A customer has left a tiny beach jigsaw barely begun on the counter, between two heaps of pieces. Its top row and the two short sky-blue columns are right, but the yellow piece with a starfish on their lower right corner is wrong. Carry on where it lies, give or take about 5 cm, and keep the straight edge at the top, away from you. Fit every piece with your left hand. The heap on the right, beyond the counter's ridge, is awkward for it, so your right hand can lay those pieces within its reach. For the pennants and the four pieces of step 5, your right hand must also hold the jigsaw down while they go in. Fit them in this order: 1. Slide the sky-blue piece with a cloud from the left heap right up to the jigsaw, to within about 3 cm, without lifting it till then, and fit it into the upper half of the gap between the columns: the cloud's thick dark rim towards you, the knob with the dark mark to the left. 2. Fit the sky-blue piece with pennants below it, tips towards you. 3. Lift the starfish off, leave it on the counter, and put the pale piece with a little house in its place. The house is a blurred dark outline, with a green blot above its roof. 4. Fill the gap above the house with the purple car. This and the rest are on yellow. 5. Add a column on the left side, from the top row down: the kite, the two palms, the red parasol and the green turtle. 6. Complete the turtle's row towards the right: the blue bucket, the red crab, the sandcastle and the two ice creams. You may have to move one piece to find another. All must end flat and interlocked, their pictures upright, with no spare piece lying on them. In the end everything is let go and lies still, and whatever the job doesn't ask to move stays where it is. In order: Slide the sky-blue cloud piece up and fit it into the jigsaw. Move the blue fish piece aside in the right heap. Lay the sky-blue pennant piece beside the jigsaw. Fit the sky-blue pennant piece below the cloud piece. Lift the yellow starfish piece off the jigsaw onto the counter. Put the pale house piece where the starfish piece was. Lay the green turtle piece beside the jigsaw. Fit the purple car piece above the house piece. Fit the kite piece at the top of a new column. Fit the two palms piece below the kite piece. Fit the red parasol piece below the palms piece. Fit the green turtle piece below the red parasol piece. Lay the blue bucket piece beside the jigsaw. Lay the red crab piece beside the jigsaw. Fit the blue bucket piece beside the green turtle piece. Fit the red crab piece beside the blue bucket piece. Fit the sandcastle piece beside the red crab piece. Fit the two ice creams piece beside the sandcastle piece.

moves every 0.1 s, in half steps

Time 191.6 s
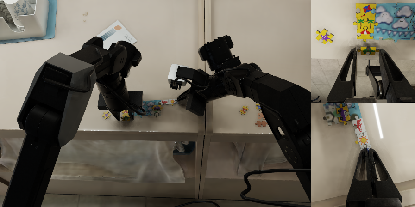C563 R498711360438576517527500596000 L465709347500600490600500496027

L496508502500502500500
L494510502
L494510502
L496510500
L498506498
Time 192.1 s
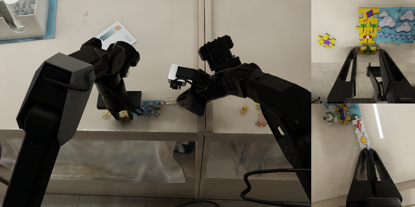C563 R498711360438576517527500596000 L464710348500600490600499496027

L498504498
hold
hold
hold
L500500500500500500514
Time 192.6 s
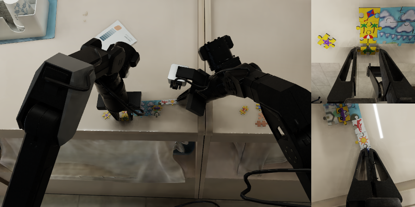C563 R498711360438576517527500596000 L464711348500600490600499496029

hold
L500500500500500500496
L500500500500500500490
L500500500500500500495
hold
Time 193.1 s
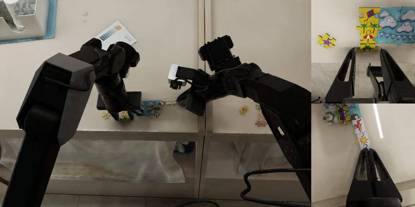C563 R498711360438576517527500596000 L464711348500600490600499496030

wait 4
L502494502
L502486504
L500490498500500500479
L498496494502500500479
L498504494500500500490
L500506498
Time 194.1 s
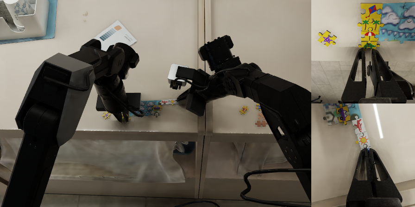C563 R498711360438576517527500596000 L463711347500599490600500496008

L502510502
L502512502
L500510498
L500508498
L502498500
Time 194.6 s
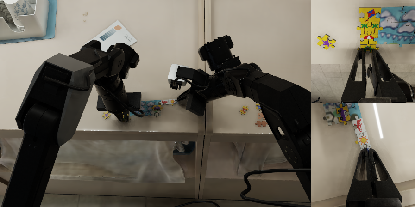C563 R498711360438576517527500596000 L464711347500600491600499496008

L502490502
L501480484500500500527
L500472470500500500527
L500474476500500500514
L507486491
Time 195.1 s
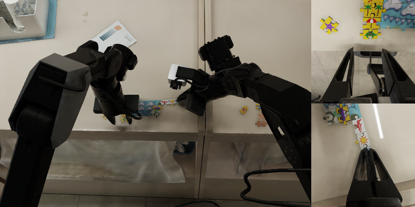C563 R498711360438576517527500596000 L463708344500599490600500496033

L508496497
L506498498
L506498498
L504498498
hold
hold
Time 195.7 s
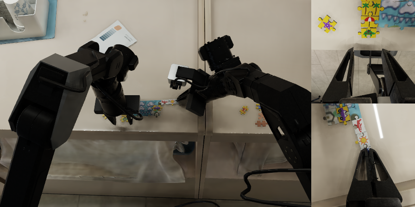C563 R498711360438576517527500596000 L463708344500600490600500496033

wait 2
R496492506502500502500
R495484512506500504500
R493482511506500504500
R493478511506500502500
R495470508500500500500
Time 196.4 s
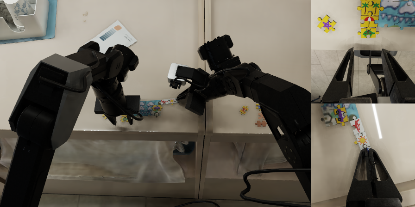C563 R498711361438577518527499596000 L463708343500599490600500496033

R497460508496500498500
R516450501490516497523
R534446498488532495523
R552448494481546489515
R562454502477556486500
